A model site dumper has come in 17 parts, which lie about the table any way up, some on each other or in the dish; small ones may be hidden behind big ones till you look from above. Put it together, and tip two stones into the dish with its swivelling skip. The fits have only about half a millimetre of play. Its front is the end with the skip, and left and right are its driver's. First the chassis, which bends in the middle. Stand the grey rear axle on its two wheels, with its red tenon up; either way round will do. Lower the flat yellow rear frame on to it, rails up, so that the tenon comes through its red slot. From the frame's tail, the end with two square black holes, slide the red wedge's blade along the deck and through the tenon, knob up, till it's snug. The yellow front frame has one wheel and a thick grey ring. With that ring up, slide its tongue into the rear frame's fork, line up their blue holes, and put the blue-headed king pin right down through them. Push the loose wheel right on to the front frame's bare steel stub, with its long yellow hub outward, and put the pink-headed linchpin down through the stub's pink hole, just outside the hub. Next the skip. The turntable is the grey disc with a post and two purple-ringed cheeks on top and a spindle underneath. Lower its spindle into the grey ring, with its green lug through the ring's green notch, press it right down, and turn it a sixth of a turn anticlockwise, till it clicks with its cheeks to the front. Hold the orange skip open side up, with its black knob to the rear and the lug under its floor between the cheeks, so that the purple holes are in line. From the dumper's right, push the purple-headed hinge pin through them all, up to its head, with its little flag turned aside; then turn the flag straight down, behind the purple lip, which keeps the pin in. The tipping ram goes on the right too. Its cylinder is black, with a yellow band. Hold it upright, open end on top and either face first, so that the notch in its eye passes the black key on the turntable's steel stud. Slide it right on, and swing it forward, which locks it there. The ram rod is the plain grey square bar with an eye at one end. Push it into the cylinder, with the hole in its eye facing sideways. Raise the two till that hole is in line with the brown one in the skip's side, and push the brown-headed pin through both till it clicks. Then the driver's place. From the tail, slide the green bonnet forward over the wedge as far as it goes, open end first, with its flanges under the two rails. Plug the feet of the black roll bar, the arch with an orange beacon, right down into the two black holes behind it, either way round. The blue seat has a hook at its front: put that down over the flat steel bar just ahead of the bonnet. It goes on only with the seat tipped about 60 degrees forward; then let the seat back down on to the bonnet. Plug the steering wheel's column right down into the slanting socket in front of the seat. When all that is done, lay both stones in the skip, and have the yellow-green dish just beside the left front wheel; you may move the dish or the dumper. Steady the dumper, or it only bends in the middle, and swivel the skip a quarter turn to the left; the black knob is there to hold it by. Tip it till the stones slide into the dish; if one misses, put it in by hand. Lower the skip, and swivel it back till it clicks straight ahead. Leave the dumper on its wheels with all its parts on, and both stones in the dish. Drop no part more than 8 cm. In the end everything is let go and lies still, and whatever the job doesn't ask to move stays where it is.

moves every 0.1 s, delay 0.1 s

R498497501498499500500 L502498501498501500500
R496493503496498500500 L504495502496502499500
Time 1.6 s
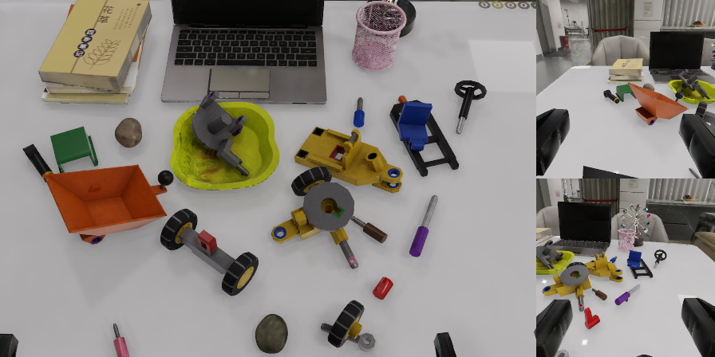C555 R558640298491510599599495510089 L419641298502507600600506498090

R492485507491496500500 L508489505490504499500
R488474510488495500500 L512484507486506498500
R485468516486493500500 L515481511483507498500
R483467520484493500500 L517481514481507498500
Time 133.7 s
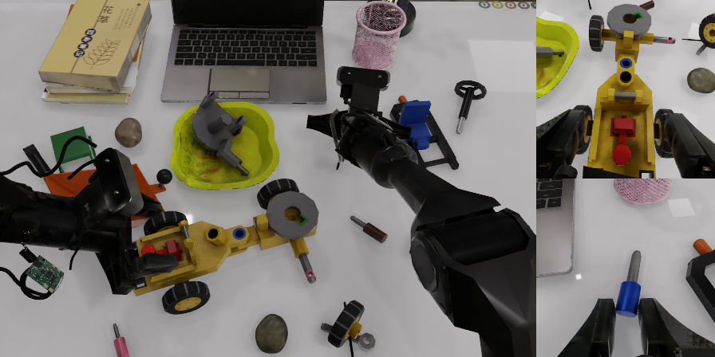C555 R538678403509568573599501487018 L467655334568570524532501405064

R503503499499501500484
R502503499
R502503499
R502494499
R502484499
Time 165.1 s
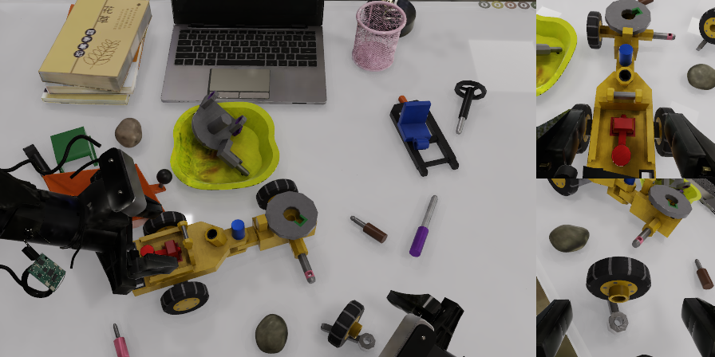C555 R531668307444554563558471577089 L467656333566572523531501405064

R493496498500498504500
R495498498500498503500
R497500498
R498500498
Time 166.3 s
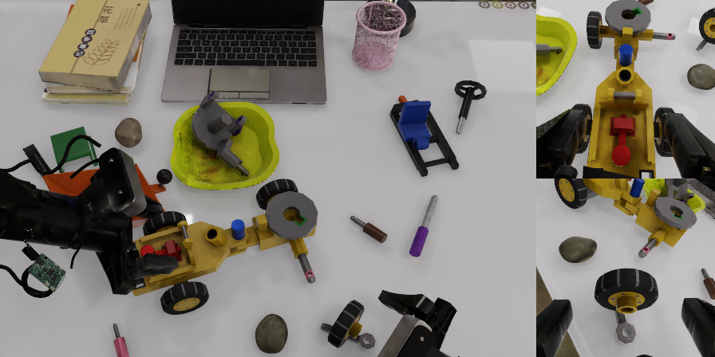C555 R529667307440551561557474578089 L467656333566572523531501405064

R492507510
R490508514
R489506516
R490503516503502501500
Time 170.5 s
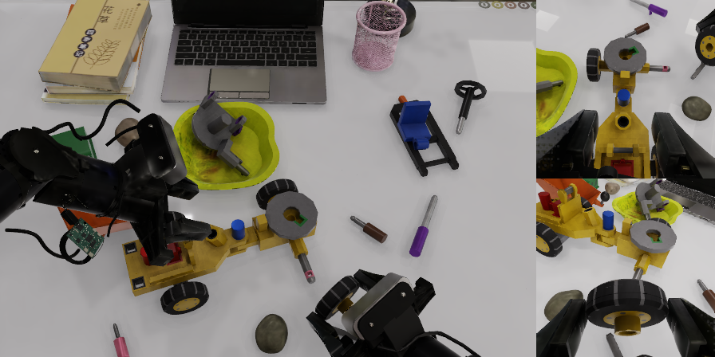C555 R521660316444545570576493565064 L480647338566572521529501404041

R493498504496509508490 L532521515503498501500
R492498503496509509490 L529526513503497501500
R493499502497507507490 L520521511503497501500
R494500501497508507490 L514516509504498500500
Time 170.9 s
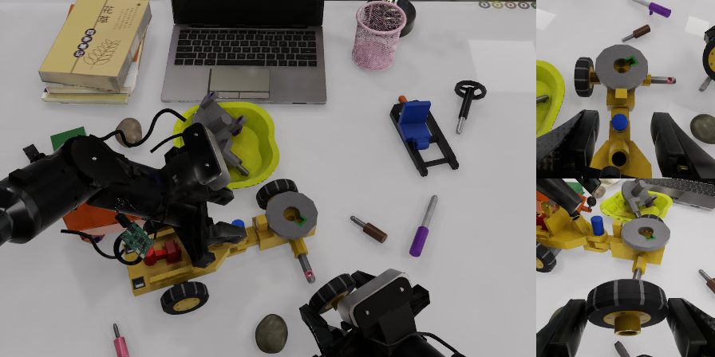C555 R520661317449545573583504555064 L490655340565573520528501404041

R493500500496509507490 L509511508504498500500
R493501499495511508490 L505506507504498500500
R494503498494512508490 L503504505503498501500
R495507500494510507490 L501502504503499501500
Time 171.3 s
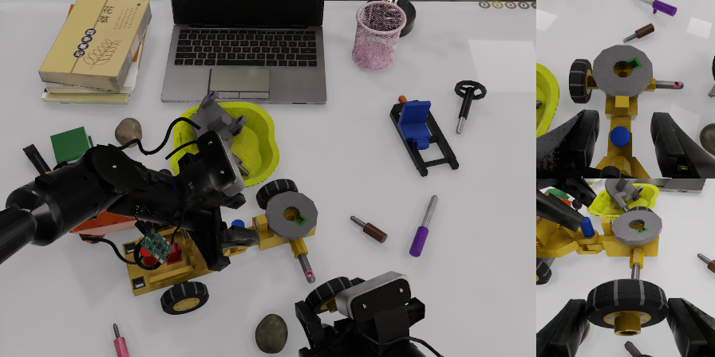C555 R519663317456547576589516542064 L493659342566572521529502404041

R495509502496508505490 L501501503
R494508505498504503490 L500501503
R493505505 L500500503
R493502505502498501490 L500500502
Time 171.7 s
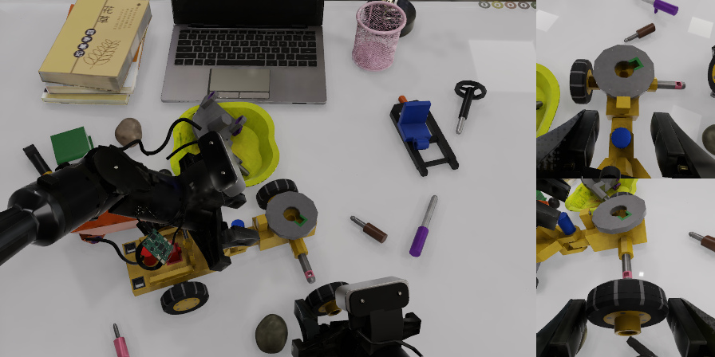C555 R519667318463551578593523529064 L493659342565572522529503404041

R493501505502497501490
R493499504503497501490
R492500504503496500490
R492500505503496500490
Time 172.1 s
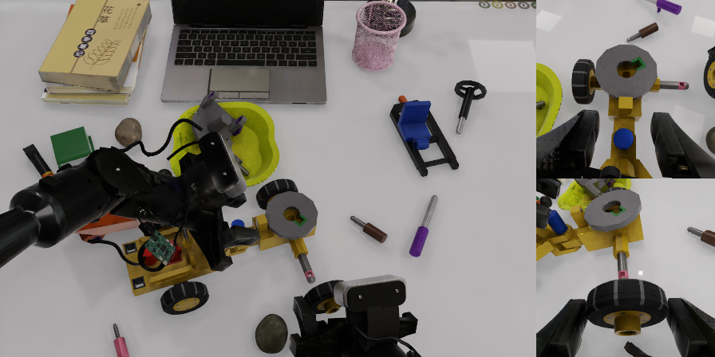C555 R519670320464551578593524527064 L493659342565572523530504405041

R492499504503495500490
R492496502503495500490
R493494500503495500490
R493494500503495500490
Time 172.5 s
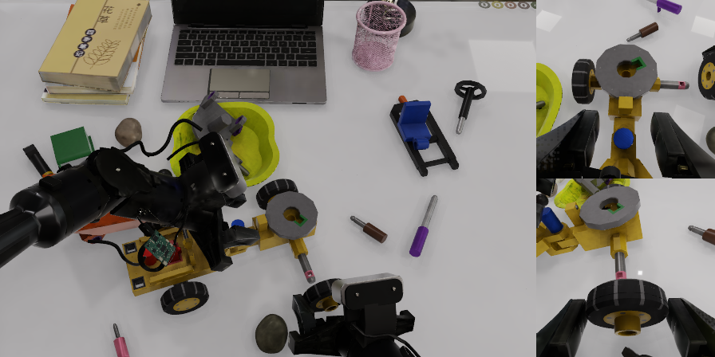C555 R519671321464552578593524527064 L493659342565572524530504405041

R493494499503495500490
R493494499503495500490
R494494499503496500490
R496495500
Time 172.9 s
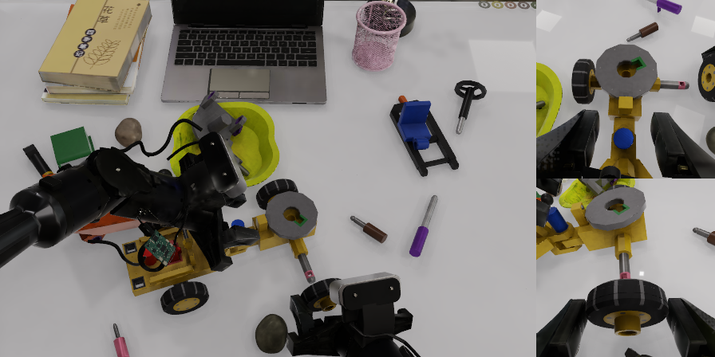C555 R518671321462551577593524529064 L493659342565572524530504405041

R498496500
R499497500
R499498500
hold
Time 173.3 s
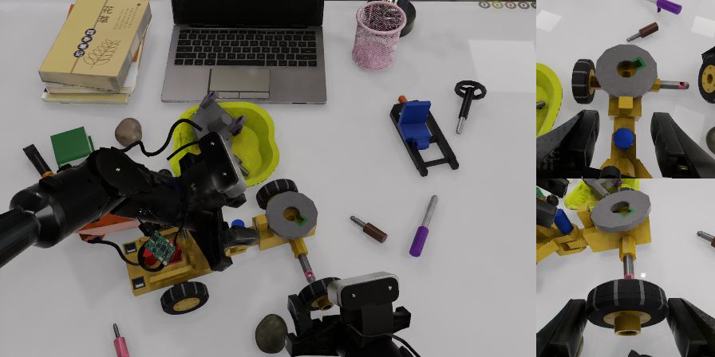C555 R517670321461550578592523531064 L493659342565572524530504405041

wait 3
L503502501
L506505502
L508508503
L509510504
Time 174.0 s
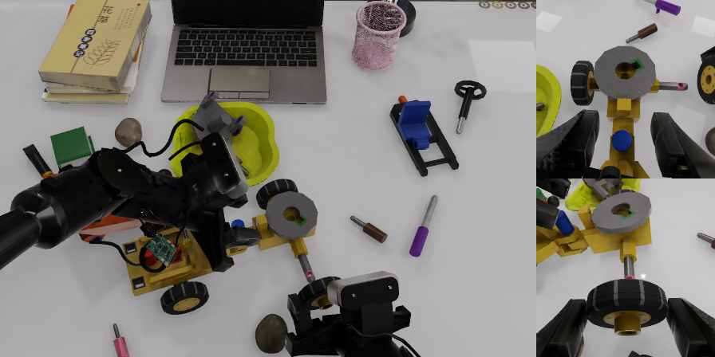C555 R517670321461549578592523531064 L494659342565572524529505405041

L509510506
L508508506
L507508506
L507508505
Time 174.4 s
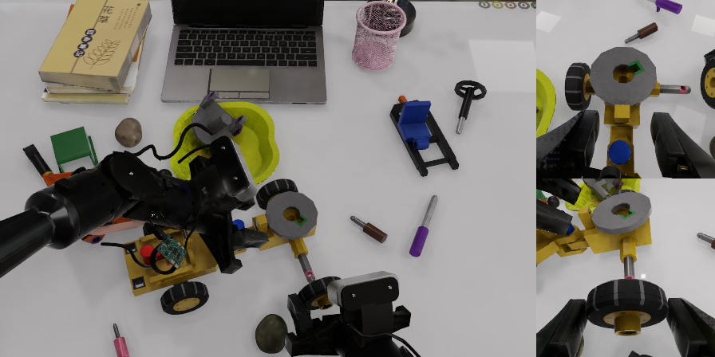C555 R517670321461549578592523531064 L496662343565573523529505404041

L506508505
L505506505
L504504504
L503503504
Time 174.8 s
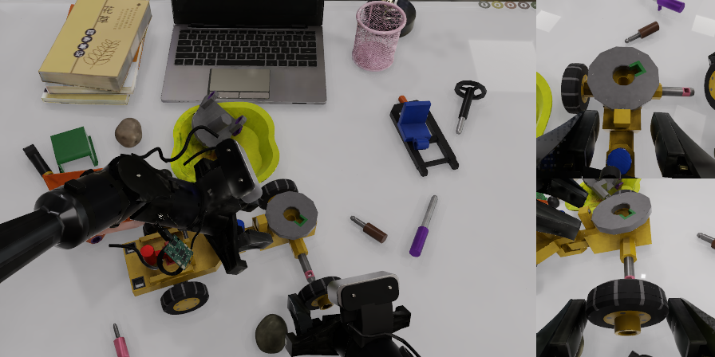C555 R517670321461549578592523531064 L497663343565573523529505405041

L502502503
L502502503500499499494
L502502503500499499494
L502502503500499499488
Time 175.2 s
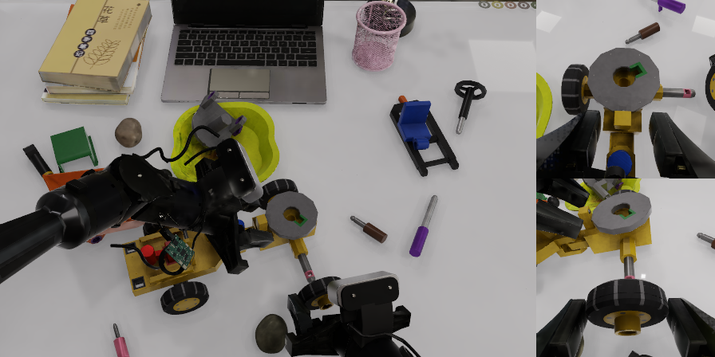C555 R517670321461549578592523531064 L498663343565572524530505405037

L501503502499500500488
L501502501500500500488
L500500500500500500488
L500499500500500500488
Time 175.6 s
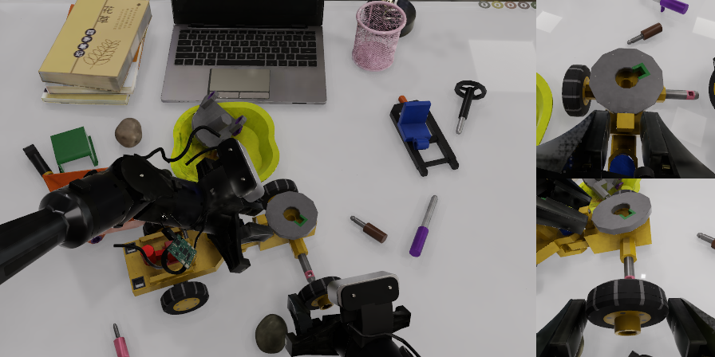C555 R517670321461549578592523531064 L498664344565572524530505405020

L500500500500500500490
L500499500500500500492
L500499500500500500495
L500500500500500500495
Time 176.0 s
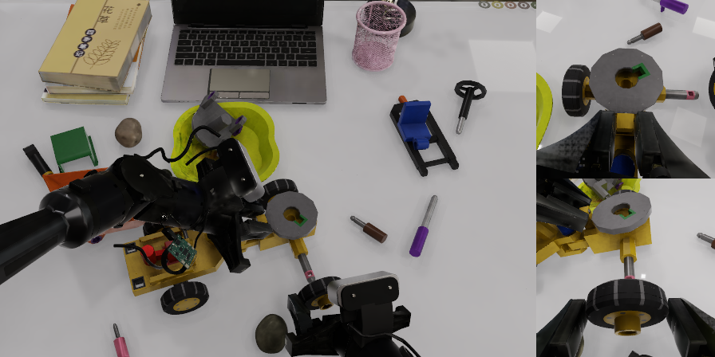C555 R517670321461549578592523531064 L498664344565572524530505405014

L500500500500500500504
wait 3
L499499500499500499500
L499498500499500497500
L498497501499500496500
L499496500498500495500
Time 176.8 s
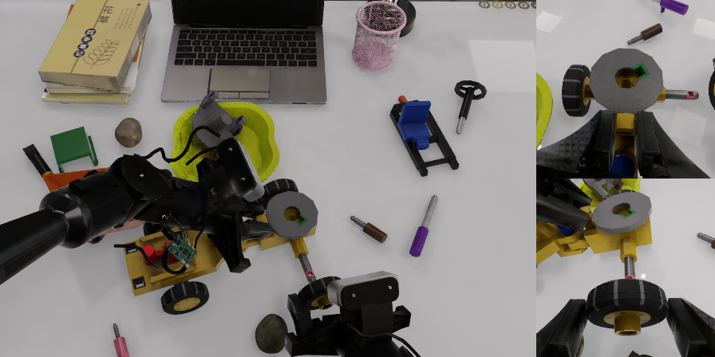C555 R517670321461549578592523531064 L498664344566572524530504405014

L499496499498500496500
L499496499
L499497499
L499497499
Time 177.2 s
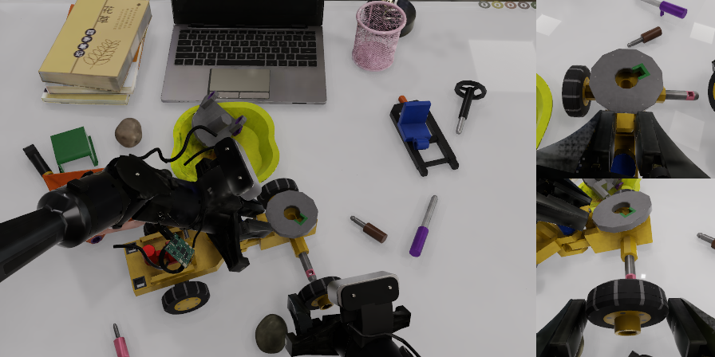C555 R517670321461549578592523531064 L498664344567570524530503405014

L499496499
L500497499
L500497499
L501497499
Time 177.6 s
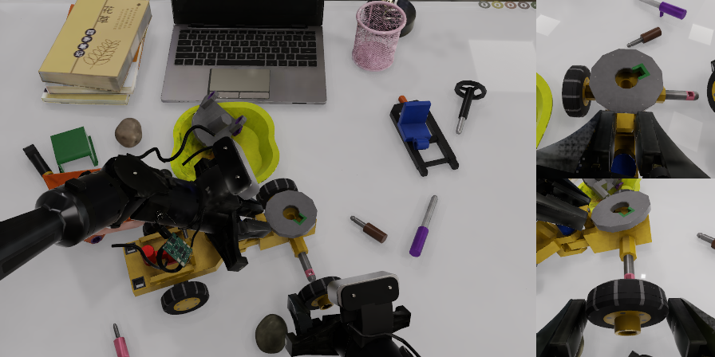C555 R517670321461549578592523531064 L498664344568570523531502405014

L501498499
L501498499
L501498499
L501498499
L501498499
L500498499
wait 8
R500502501
R499505503
R498508504
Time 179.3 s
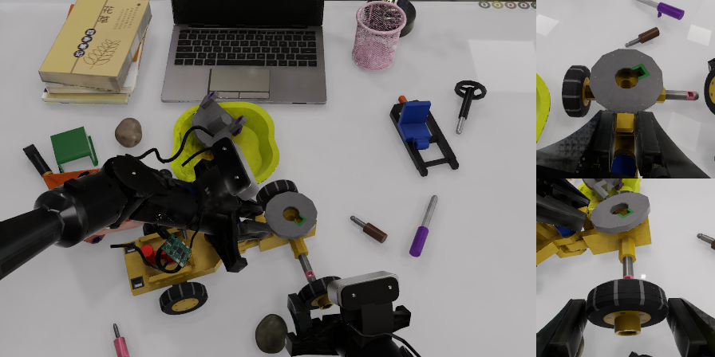C555 R517670321461549578592523531064 L498664344568570522530501405014

R497510505
R497509506
R497506507
R497504508
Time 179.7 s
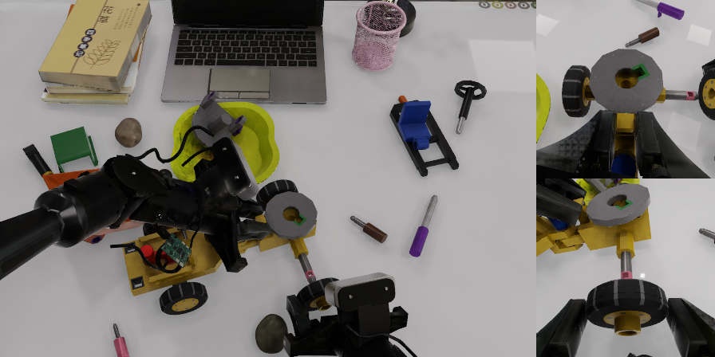C555 R517673322461550578592523531064 L498664344568570522530501405014

R496504508
R497504507
R497503506
R498502505
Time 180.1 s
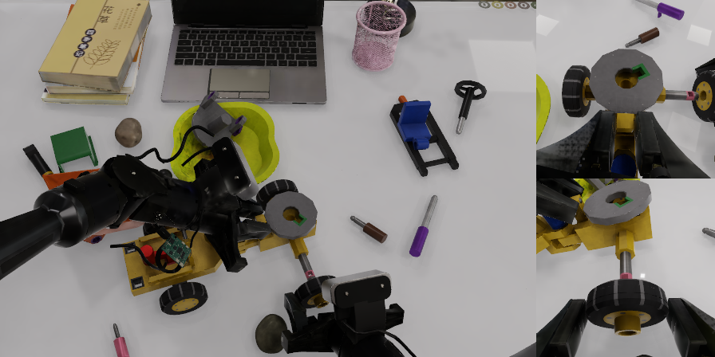C555 R516674323461550578592523532064 L498664344568570523530501405014

R498500504
R499500503
R499500503
R499500503
R499500502
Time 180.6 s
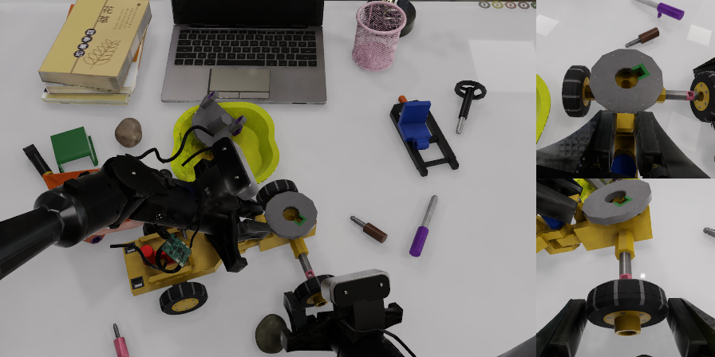C555 R516674324461550578592523531064 L498664344568570523530501405014

hold
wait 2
R500499502
R499499503
R499500504
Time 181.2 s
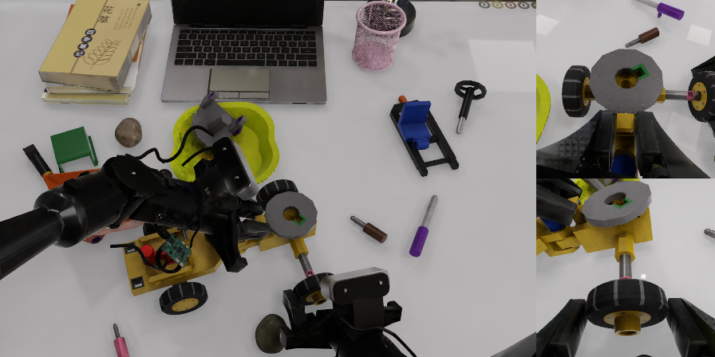C555 R516674324461549578592523531064 L498664344568570523530501405014

R498500504
R499501505
R498501506
R499501504
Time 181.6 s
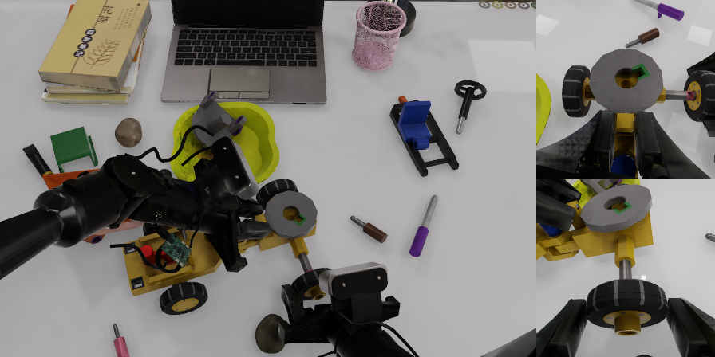C555 R515674326461549578592524531064 L498664344568570523530501405014

R499501502
hold
hold
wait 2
R500501501
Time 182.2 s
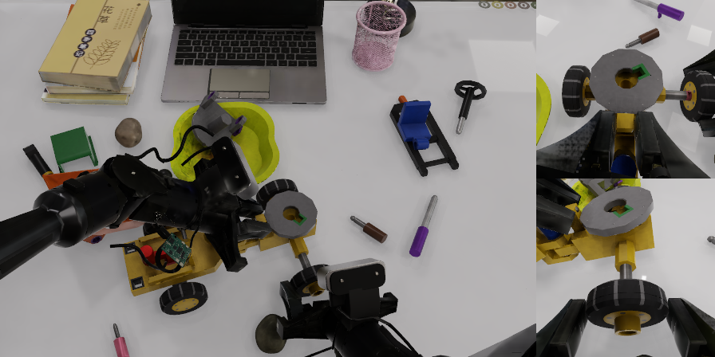C555 R515674327461549578592524531064 L498664344568570523530501405014

R499501503
R498500506
R497500509
R496500511
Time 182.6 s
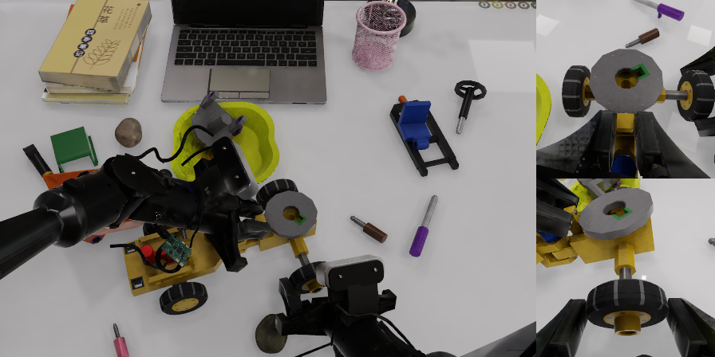C555 R514674329461549578592524531064 L498664344568570523530501405014

R496500511
R497500508
R498500507
R498500507
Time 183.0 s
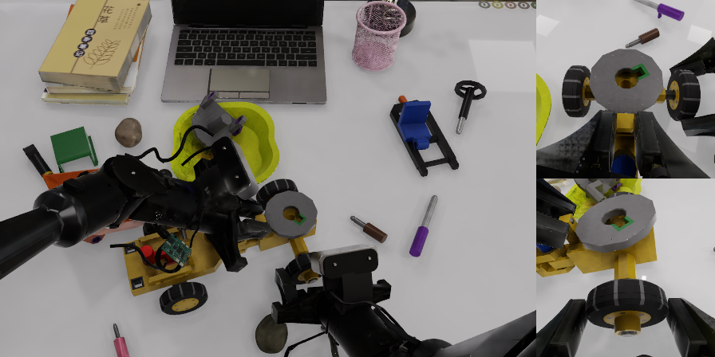C555 R513674332461549578592524531064 L498664344568570523530501405014

R497500508
R498500507
R498500506
R499500503
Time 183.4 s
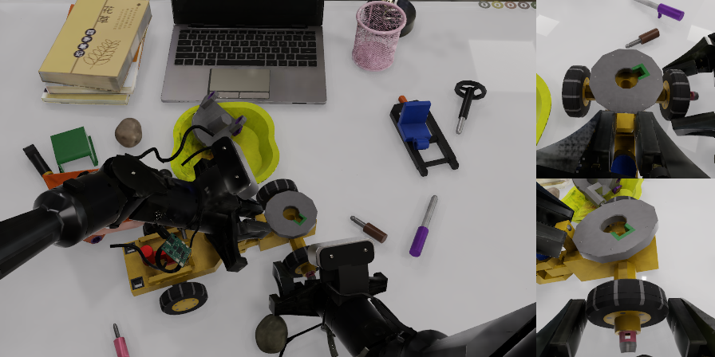C555 R512674335461549578592524531064 L498664344568570523530501405014

hold
hold
hold
R500500500499500500514
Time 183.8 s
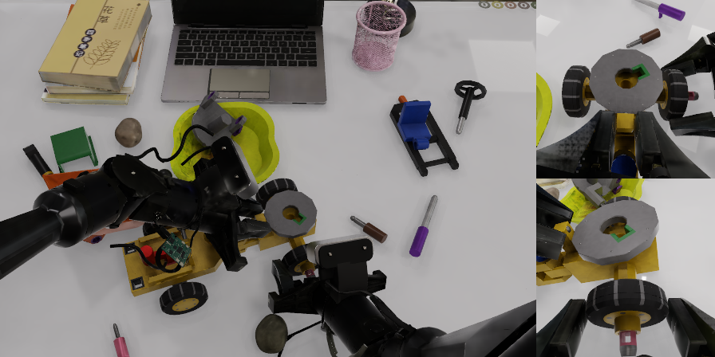C555 R512674335461549578592524531064 L498664344568570523531502405014

R500500500499500500510
R500500499500500500508
hold
hold
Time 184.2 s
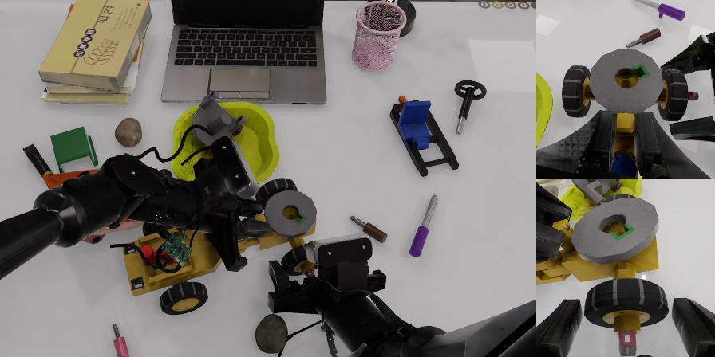C555 R512674335461550577592524531073 L498664344568570523531502405014

hold
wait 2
R502497495
R504495492
R508490483
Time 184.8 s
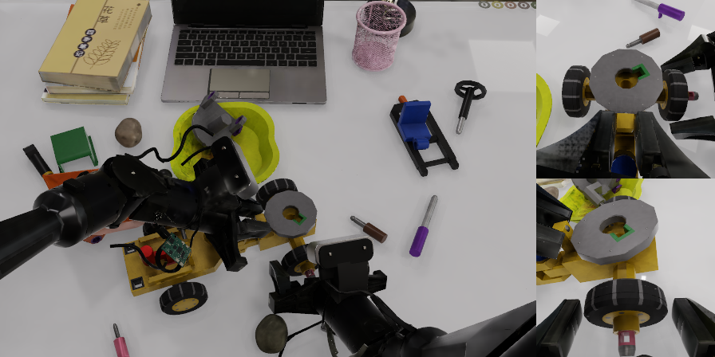C555 R513674335461550578592523531073 L498664344568570523531501405014

R511485477
R511487477
R509491481
R506497489
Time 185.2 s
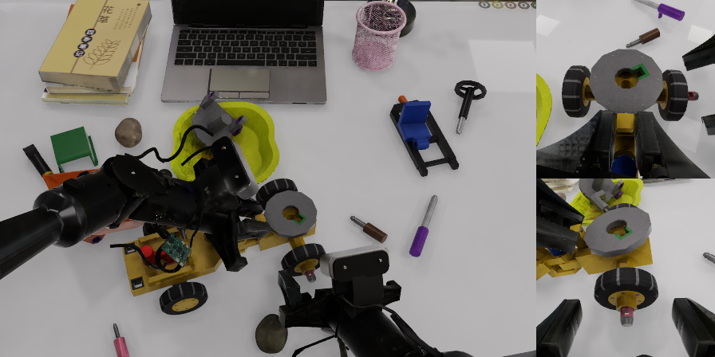C555 R516669329461548578592523532073 L498664344568570523531501405014

R503501494
R502503497 L500500500500500500514
R501504497 L500500500500501500510
R501504497 L495496498500500501506
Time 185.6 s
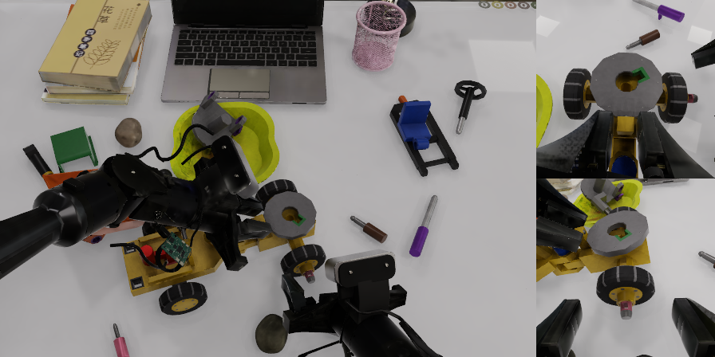C555 R516667327461548579592524532073 L498663344569569523530502405021

R501504498 L489496495
R501503498 L485495494
R501502499 L483497493
L484501493498500502500
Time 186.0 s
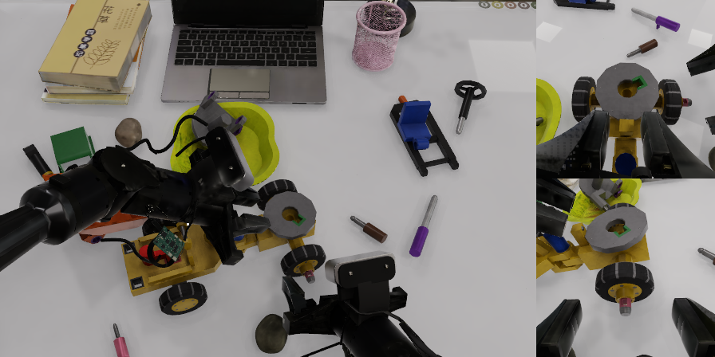C555 R517668327461549578592524531073 L497658344570568524530503405024

L486503494497500502500
L487505495497500502500
L490507495497500503500
L490507495498499503500
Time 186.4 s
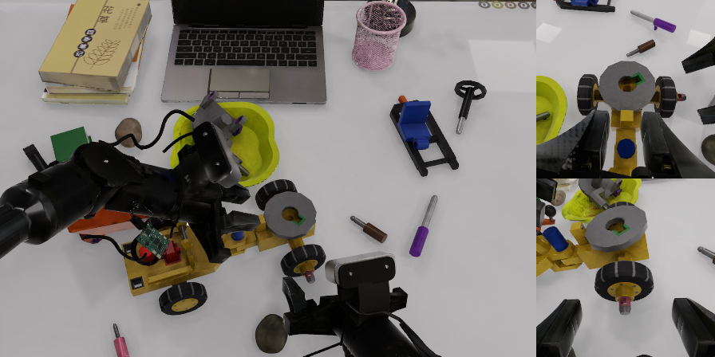C555 R517668326461549578592523531073 L494655343570567524530503405024

L490507495497499503500
L489506496497499502500
L490508497497499502500
L492510497497499502500
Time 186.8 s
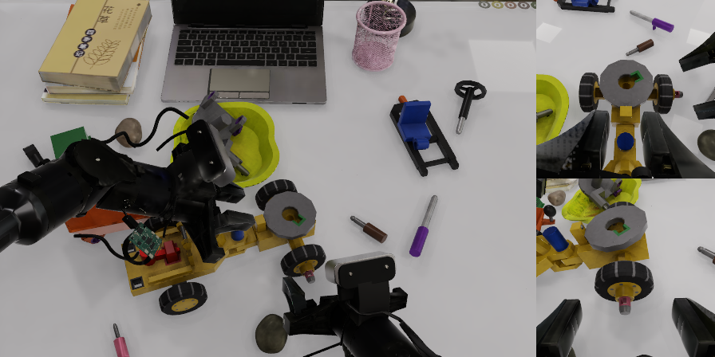C555 R517668326461549578592523531073 L492653342570568524529503404024

L494512497497499502500
L495513497497499502500
L495513497497499502500
L495512498498499502500
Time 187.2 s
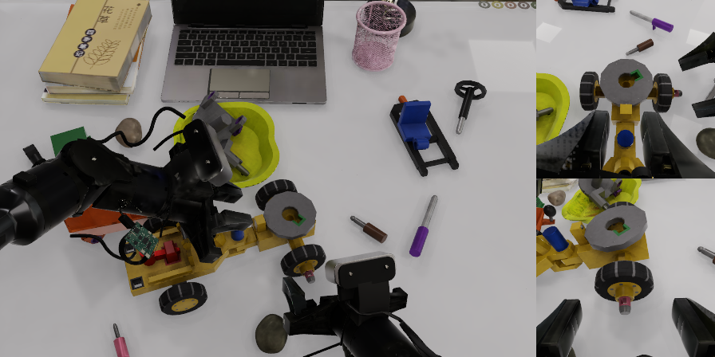C555 R517668326461549578592523531073 L492653342570568524530503405024

L496510499
L498507500
L499505501
L499503502
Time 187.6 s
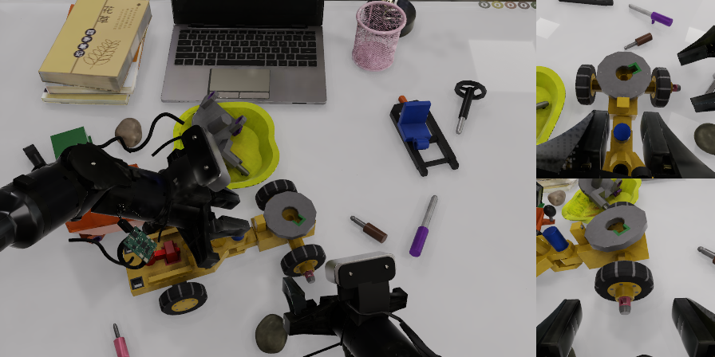C555 R517668326461549578592523531073 L491655341569569523530501405024

L499503502
L500502501
L500502501
L500502500
hold
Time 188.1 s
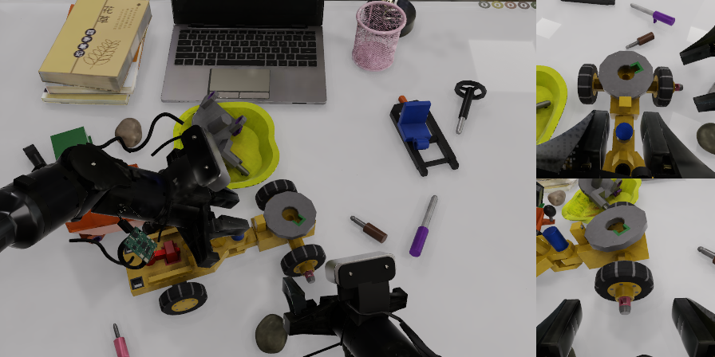C555 R517668326461549578592524531073 L490655342569569523530502405024

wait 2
R501497496 L497496500
R503494492 L494491500501498500500
R499487489502498499467 L487479501502496500500
R495482488503495497467 L480466500503493499500
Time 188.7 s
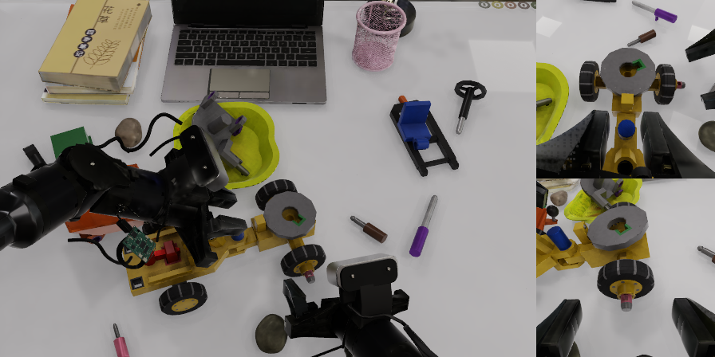C555 R517667325460549578592524532066 L489655342568569524531502405024

R495486492503496497481 L483468500503494498500
R490487496503493496500 L482467498503494498500
R483487500505491495500 L480466495503493498500
R478484502506489495500 L477464495504492498500
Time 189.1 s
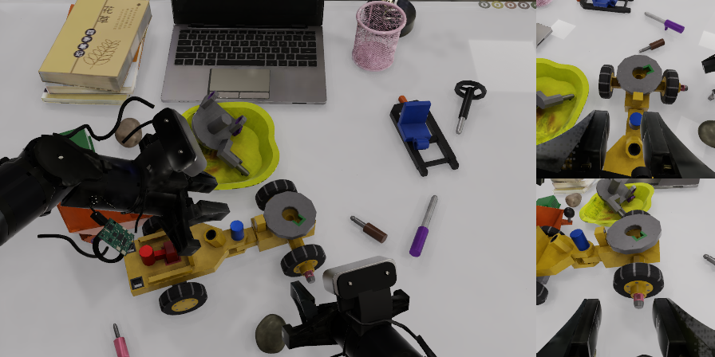C555 R515662322457548577590520538041 L483646343567568531538506408024

R474480504508488494500 L475462494504491498500
R472479504508487494500 L474462494504491498500
R473479504508488494500 L474464493504491498500
R473478503509487494500 L473465492505490498500
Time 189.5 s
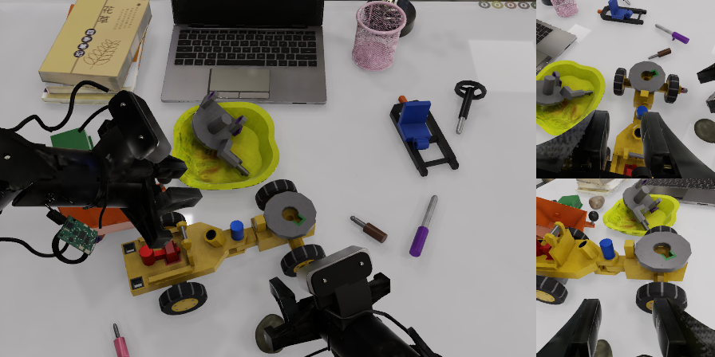C555 R507658322450546574586512550041 L475634341565565540545510411024

R472476502510487494500 L473466491505490498500
R473475502510487494500 L473468492505489498500
R469470501512485493500 L471466490505488498500
R466466500514484491500 L468465488506487498500
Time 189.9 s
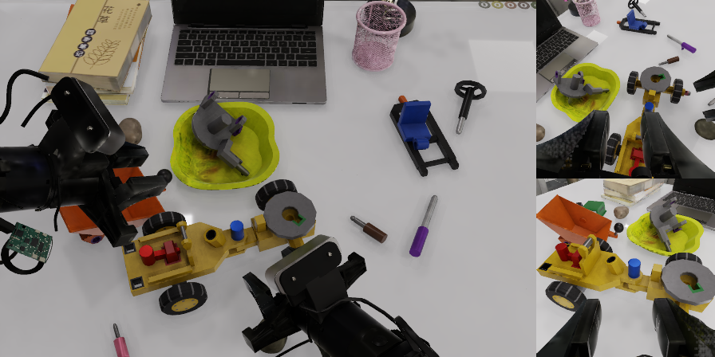C555 R498651323442543569577500564041 L466621336561561552555515418024

R464462499516483490500 L473471490505488498500
R465461498517483490500 L478479494504490498500
R468469496516483489500 L487490500502493499500
R470477494515483488500 L493497504500495499500
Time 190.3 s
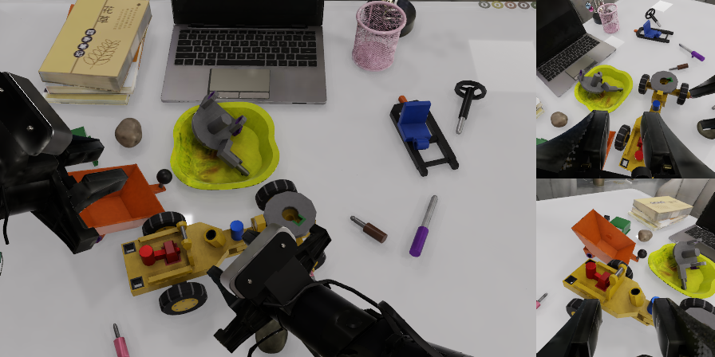C555 R488642322435540564564483575041 L459613332557557559562518423024

R473490493512483485500 L496499507500497499500
R475500493511484483500 L497500507500497499500
R476508492509485482500 L497499508501497499500
R477511492509485482500 L498499508501497499500
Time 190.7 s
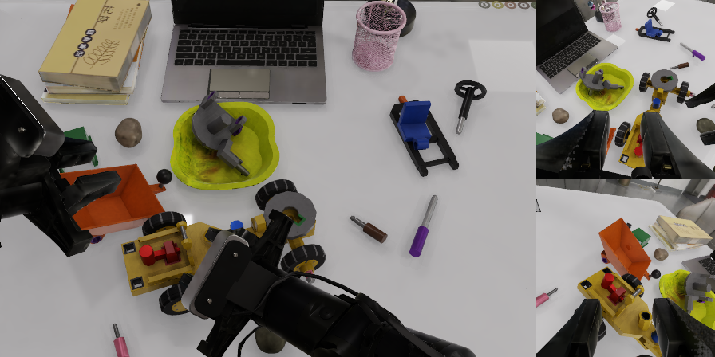C555 R480640319430544556544464582041 L458613331556558559563517424024

R478511492509485483500 L498499508501497499500
R479510492510485483500 L499499507
R480510492510484483500 L499499506
R481510492510484483500 L500500504
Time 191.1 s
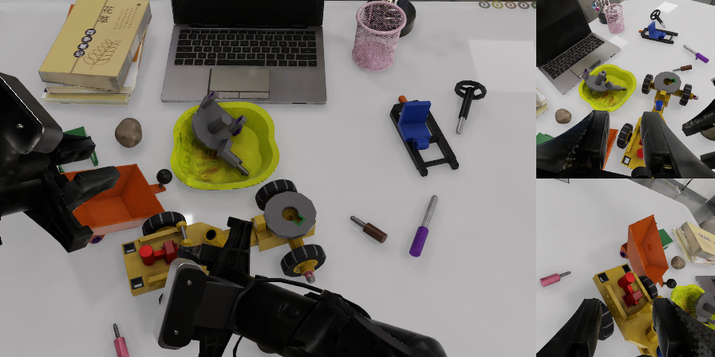C555 R473645315430553548519449584041 L458612332555557561564518425024

R483510492509485484500 L500500502
R484510492510485484500
R484510492510484484500
R485510492510484484500
